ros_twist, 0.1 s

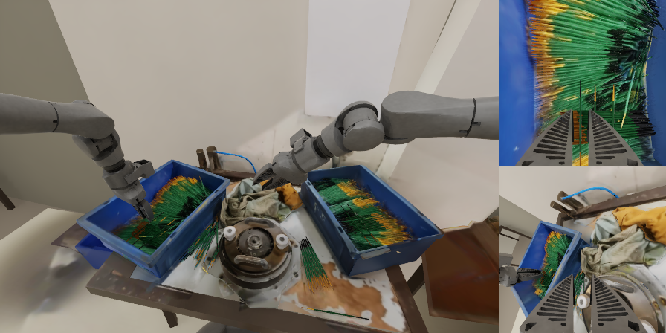R 400 -14 248, 39 55 -74, 8 -82 -56, 30. L 420 397 80, 14 -8 -99, -48 -88 0, 25. Base. Camera -116 26 636, 85 -1 -53, 0 -100 2

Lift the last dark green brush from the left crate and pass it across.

right_twist: {linear: {x: 0.000, y: 0.000, z: 0.000}, angular: {x: 0.00, y: 0.00, z: 0.00}}
right_gripper: {position: 0.031}
left_twist: {linear: {x: 0.029, y: 0.025, z: -0.008}, angular: {x: 0.05, y: -0.03, z: 0.04}}
left_gripper: {position: 0.026}
cmd_vel: {linear: {x: 0.000, y: 0.000}, angular: {z: 0.00}}
